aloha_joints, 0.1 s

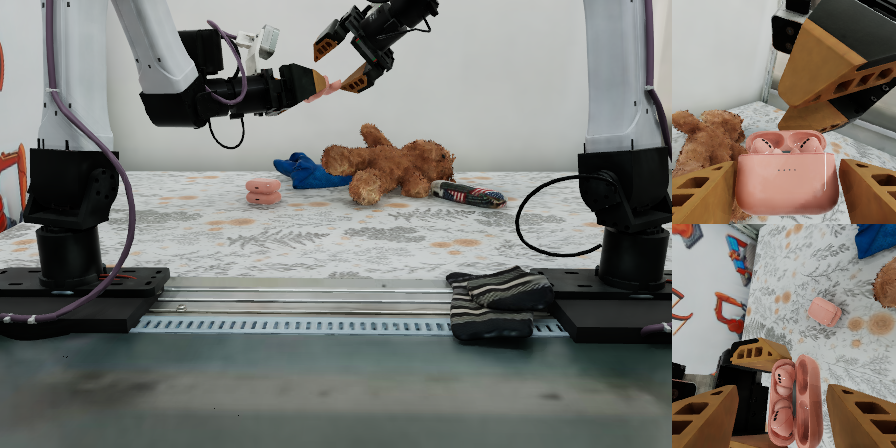R joints 34 100 86 -24 -24 44, 376 28 243, 36 73 -58, 18 -66 -73, 53. L joints -19 98 35 68 44 -17, 359 62 214, 46 -88 6, -86 -43 25, 60. Camera -617 -5 263, 96 3 -27, 3 -100 0
[-0.338, 1.719, 0.609, 1.183, 0.774, -0.290, 0.65, 0.598, 1.754, 1.493, -0.422, -0.414, 0.771, 0.57]

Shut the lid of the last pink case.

[-0.338, 1.717, 0.608, 1.181, 0.773, -0.287, 0.54, 0.658, 1.798, 1.504, -0.412, -0.377, 0.838, 0.57]
